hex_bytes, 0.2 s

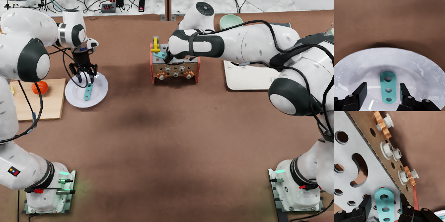R -9 879 724, -36 92 16, -42 -1 -91, 52. L -441 1003 672, -5 91 -41, 100 3 -7, 57. Camera 1049, -2 90 44, 100 2 0

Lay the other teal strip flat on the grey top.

7EE7F180D80B7F47FE6B37FC8018608047EC7FB59B
